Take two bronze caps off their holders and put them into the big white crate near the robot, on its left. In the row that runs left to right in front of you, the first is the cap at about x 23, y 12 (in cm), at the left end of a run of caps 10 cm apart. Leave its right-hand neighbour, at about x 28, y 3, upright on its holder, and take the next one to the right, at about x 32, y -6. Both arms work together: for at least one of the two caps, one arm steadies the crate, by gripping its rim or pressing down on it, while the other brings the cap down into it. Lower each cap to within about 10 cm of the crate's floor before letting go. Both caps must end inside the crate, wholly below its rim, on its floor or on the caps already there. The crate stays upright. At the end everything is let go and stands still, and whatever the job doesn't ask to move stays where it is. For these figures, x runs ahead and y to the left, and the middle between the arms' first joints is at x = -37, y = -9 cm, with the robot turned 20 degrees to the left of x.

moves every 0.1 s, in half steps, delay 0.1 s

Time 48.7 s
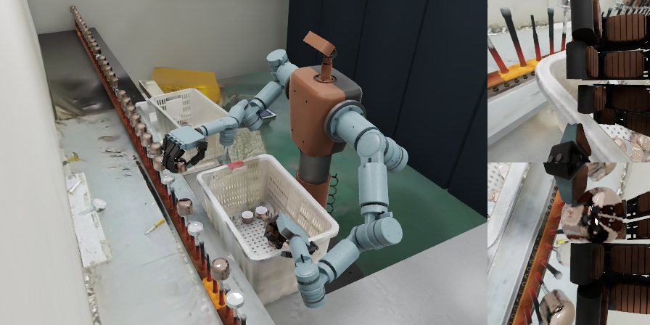C534 R446705547494598483593512535037e500700658 L533741481442580482467498595005e593705462

R507496498
hold
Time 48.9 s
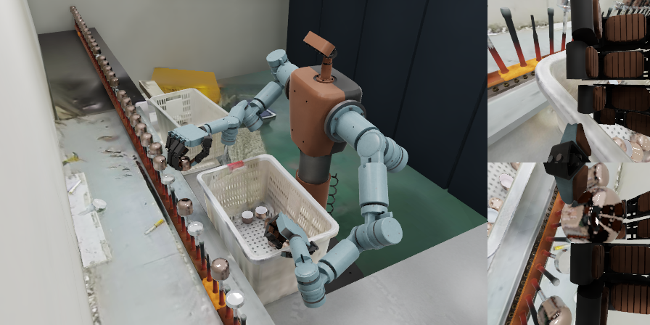C534 R449703547494598479592513537037e500701659 L533741481442580482467498595005e593705462

hold
hold
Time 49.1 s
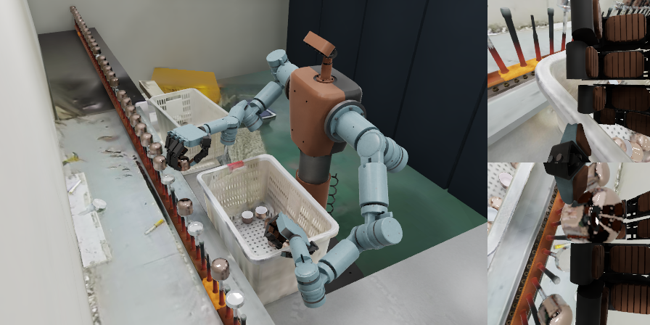C534 R448703547494598479592513536037e500701659 L533741481442580482467498595005e593705462

hold
R503500499e500500500
R514500490499496502490e503500499
R529502479499490504490e503500497
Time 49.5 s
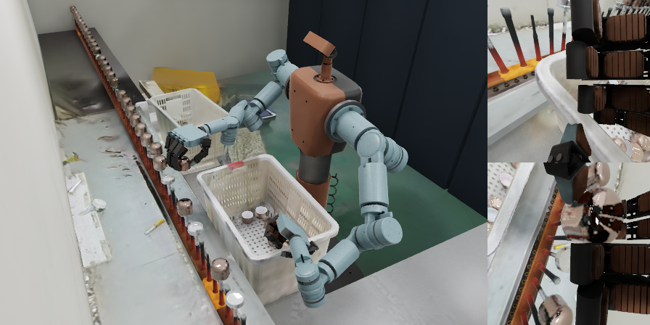C534 R449703547494598479592513537037e500701659 L533741481442580482467498595005e593705462

R544504470499486502490e504498495
R557508464499482502490e505496493
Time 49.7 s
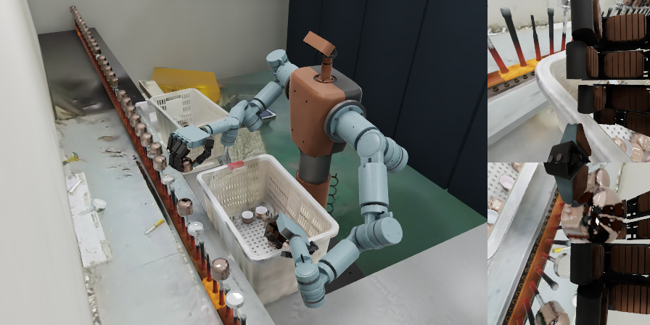C534 R452703544494597478590514540037e500701659 L533741481442580482467498595005e593705462

R574514458499478502490e505498491
R585524456501474503490e508496490
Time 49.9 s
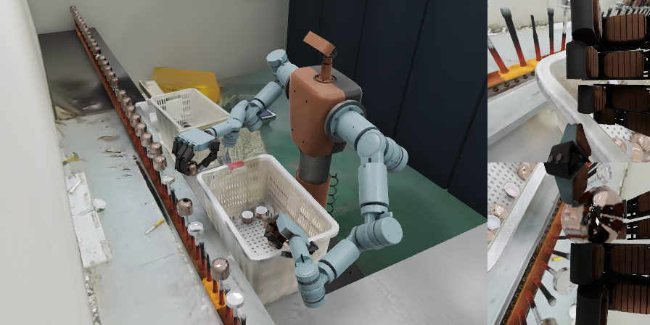C534 R459704540496597477587515547037e500701658 L533741481442580482467498595005e593705462

R596534455504470501490e508496490
R605544461509468499490e509496488
